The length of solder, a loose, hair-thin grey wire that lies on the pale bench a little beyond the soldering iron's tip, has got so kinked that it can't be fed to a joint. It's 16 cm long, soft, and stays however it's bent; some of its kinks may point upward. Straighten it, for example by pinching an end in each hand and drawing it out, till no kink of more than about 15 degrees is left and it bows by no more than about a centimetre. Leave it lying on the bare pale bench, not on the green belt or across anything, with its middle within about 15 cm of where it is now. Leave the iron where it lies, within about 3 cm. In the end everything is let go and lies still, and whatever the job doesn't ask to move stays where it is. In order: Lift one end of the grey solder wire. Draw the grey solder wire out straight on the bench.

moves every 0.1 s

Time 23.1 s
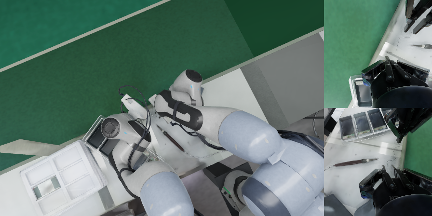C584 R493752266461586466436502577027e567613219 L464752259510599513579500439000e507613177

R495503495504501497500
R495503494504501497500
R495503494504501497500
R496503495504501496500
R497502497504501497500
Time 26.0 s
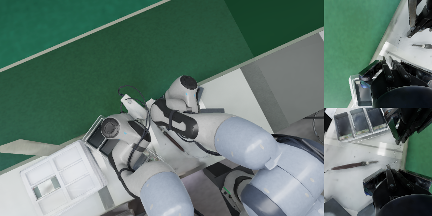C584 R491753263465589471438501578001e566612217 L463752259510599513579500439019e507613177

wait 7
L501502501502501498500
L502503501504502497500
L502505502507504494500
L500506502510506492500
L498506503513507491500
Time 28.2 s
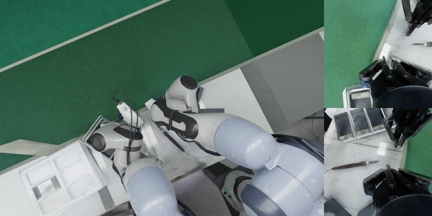C584 R491753263465589471438501578001e566612217 L464757260526593528574499433019e500614180

L501493502502501499481
L501495501502500499481
L501498499
L501500498
L501502497
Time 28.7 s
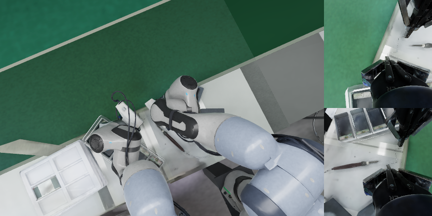C584 R491753263465589471438501578001e566612217 L464755261528591530574500432001e498613179

L501502498
L501502498
hold
hold
hold
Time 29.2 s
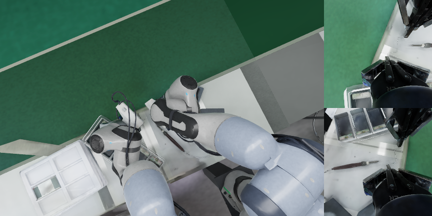C584 R491753263465589471438501578001e566612217 L465755260528591530574500432001e498613179

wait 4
R500501501499501501499 L499499500499502501499
R500500502499502501499 L499499499499504502499
R501500504498506503499 L499498497498509503499
R501500505498509504499 L498497495496514504499
R502500507497513505499 L497495492495519506499
R503500508497515506499 L497492492495522506499
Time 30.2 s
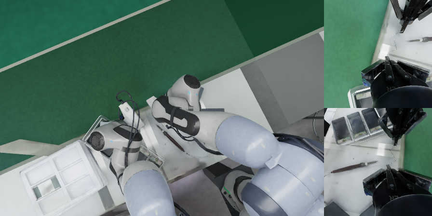C584 R491752265460587471445502583001e567612217 L465755259527593524564501423001e499612178

R505500509498516506499 L497491492495523506499
R506501508499516506499 L497491492494524506499
R508501506500514505499 L495492493495521505499
R510502504500512504499 L493493494495518505499
R512502503501508503499 L490495494496512503499e507503503
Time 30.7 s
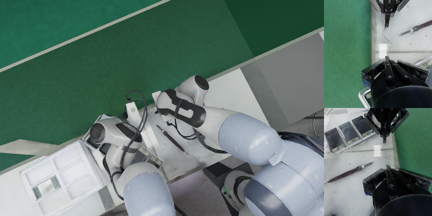C584 R491752268450583476460503592001e568612218 L465753256525596513542502409001e499611177

R513501502501505502499 L489496495496509502499e506503503
R514501502502503501499 L487498495497505502499
R514500501502502501499 L485500496497504502499
R514500500 L484501496497502502499
R515500499 L483501495496502502499
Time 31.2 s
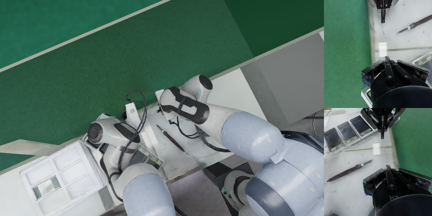C584 R494752270448582477462503593001e569612219 L463752255525596513538502408001e499611176

R515499499 L482502495496502502499
R516499500 L480502494496502502499
R517498500 L478502494496501502499
R519498501 L476502494496501502499
R519498501 L476502494497501503499
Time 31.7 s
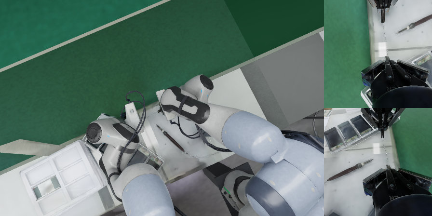C584 R494753270448582476462503592001e569612219 L463751255526596512538501407001e499611176

R520498502 L475503494497501503499
R519498502502502500499 L475503493497501503499
R519498502502502500499 L475503493497501503499
R519498503502502500499 L475503493496501503499
R519498503502502500499 L475503493496500503499
R519498503502502500499 L475503493496500503499
R519498503503502500499 L475503494496500503499
R519498503503502500499 L475503494496500503499
R519498503503502500499 L475503494496500503499
R520498503503502500499 L473503493496500503499
R522498503 L472503493496499503499
R523498503503501500499 L470503493496498503499
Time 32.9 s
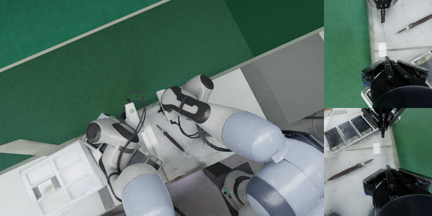C584 R495753270448582476462503592001e570612219 L463751255527596512537501407001e499611176

R524498504 L469503493496497503499
R525498504 L468504492496496503499
R527498505503500500499 L467504492496496504499
R528498506 L466504492496495504499
R530498507 L465504492496494504499
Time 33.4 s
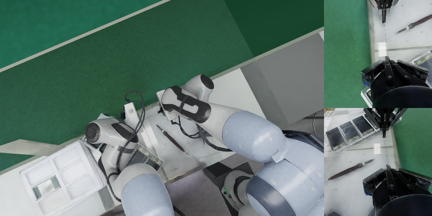C584 R495753269448581475460503592001e570612219 L463751255527595512537501407001e499611176

R531499508503500499499 L464504492496494504499
R532499509503500499499 L462504491497493504499
R531499509503501499499 L462504491497494504499
R531499510504501498499 L462504491497494504499
R531499511504501498499 L462504491497495504499
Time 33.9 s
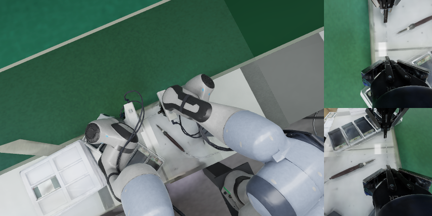C584 R495753268447581473459503591001e570612220 L463751255528595512539501408001e499611176

R531499511504501498499 L463504491496495504499
R531499511504501498499 L463504491496495504499
R531499511504501498499 L463504491496495504499
R531499511504501498499 L463504491497495504499
R531499511504501498499 L462504491497495505499
R529500510504501498499 L464504492497495505499
R527500510504501498499 L466505492497495505499
R523501509504501498499 L471506493497495505499
R518502508504501498499 L475507495497495505499
R512503506504501498499 L481508496497495505499
R506505504504501498499 L487510498497495505499
R503507504504501498499 L491512499497496505499
R499509503504501498499 L495513500497496504499
R499510501504501498499 L496514500497496504499
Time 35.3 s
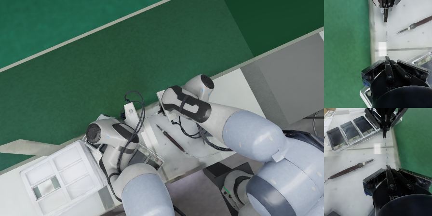C584 R495753269448581474459502591001e570612220 L463752255526596513540501408001e499611176

R498511500503501499499 L496514500497496503499
R498510500 L496513501497497503499
R498508500 L496512502497497503499
R497506500 L495510502497497503499
R497504501 L495509503497497502499
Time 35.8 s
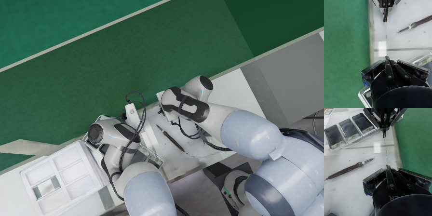C584 R495755269449582475460502592001e569613220 L463754254525596512541501409001e500612178

R497504501 L495508503497497502499
R497503500 L495507503497497502499
R498502500501500500521 L495506504498497502521
R500501500500500500521 L496505505498498502521
R500499500500500500521 L498503505499499501520
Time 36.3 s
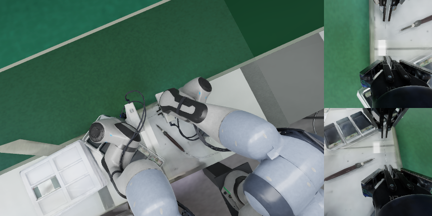C584 R494756268449583477460501592013e569614221 L462755254524596511543500410013e501613179

R501499501500501500509 L499501503500500501508
R502499501
R502499501
L500498499
L500498499
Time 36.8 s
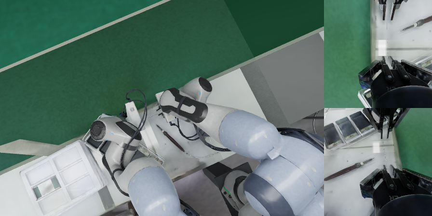C584 R494756269448583477461501592022e569613221 L462756255523597510543500410022e502614180

L500498498
L500498498
L500498498
L500498498
L501498498
L501498498
L501498498
L502498498
L502498498
L502498499
L502498499
hold
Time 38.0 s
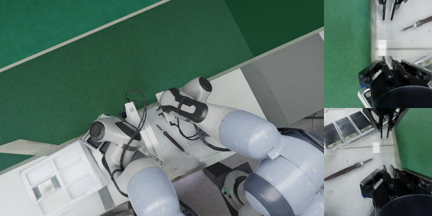C584 R494756269448583477461501592022e569613221 L462756255523597511544500410022e502614180

hold
hold
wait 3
R501496499 L498497500
R502492500 L497494499
R505482501500500500507 L494484498499500500508
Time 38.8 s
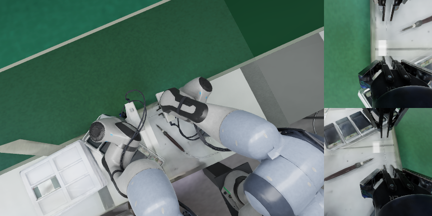C584 R494756269448583477461501592022e569613220 L462755255523597511543500410022e501613178

R508472502500500500508 L492474496499500500508
R513458503500499500523 L489461493499500499523
R518448503499499499516 L488451490498499498516
R524440505499499499537 L487443488498498497536
R528437505499499498527 L486439486499498497524
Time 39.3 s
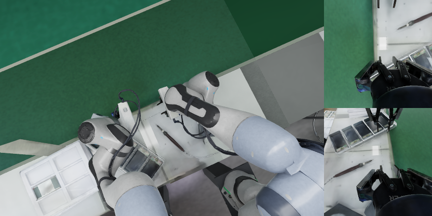C584 R497741272446582478461499592051e574607213 L455741254521597511541502409052e497607170

R529441504499499498537 L487443487499498497537e471475450
R527448502499499497525 L489448487499498497523e468479451
R522461500499499497522 L494461490498498497521
R518473499498499497514 L497472493498498498513
R513486498498499497506 L499484496498498499506
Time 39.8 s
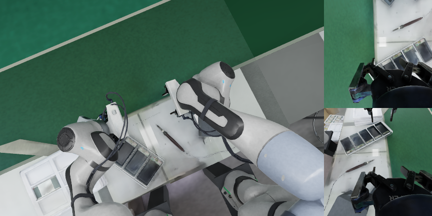C584 R503724275446581479461498592088e581601203 L451725251524596513541502409087e487600155

R510494498498499497500 L499492497497498500500
R508499498498499497500 L499496498497498501500
R507500498499499497500 L497497499497498502500
R507499498499499497500 L496497499497497502500
R505499499 L496496500497497502500
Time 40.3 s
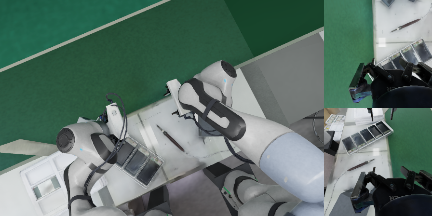C584 R505724274447582478461500592088e581601202 L452724250525596512541501409088e485599153

R503498499 L496496501498498501500
R500497499 L497495502
R499497499 L498496502
R498498499 L498497501
L499498501
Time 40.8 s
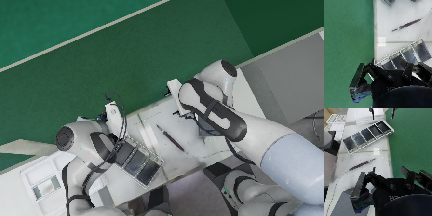C584 R506723274448582477460501592088e582601201 L451723250524597511543500410088e485599153

hold
hold
hold
hold
hold
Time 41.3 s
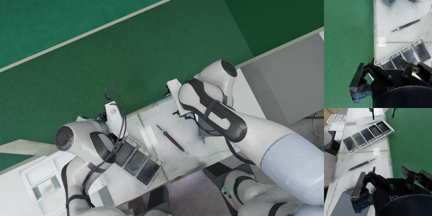C584 R505723274448583477460500592088e582601201 L451723250524596511543500410088e485599153

hold
hold
hold
hold
hold
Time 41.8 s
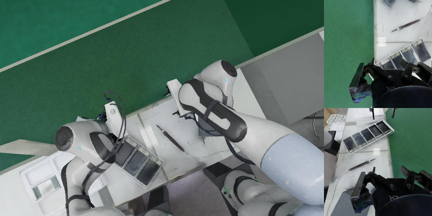C584 R505723274448583477460501592088e582601201 L451723250524596511543500410088e485599152

hold
hold
hold
hold
hold
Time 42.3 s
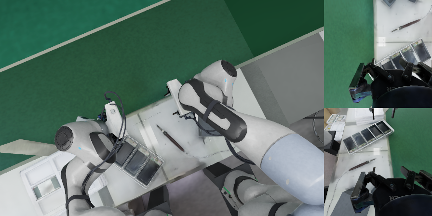C584 R505723274448583477460501592088e582601201 L451723250524596511543500410088e485599153

done
